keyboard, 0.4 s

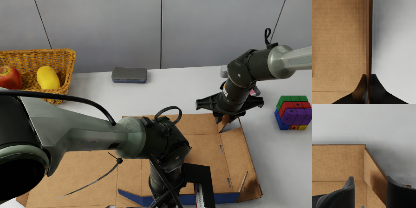R 178 589 481, -1 97 24, 100 0 5, 28. L 18 607 260, -1 100 3, 4 3 -100, 2. Camera 652, 0 75 66, 100 0 0

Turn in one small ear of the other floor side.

R> a1 r21 w20 k6 e5 j1 z31 L> x2
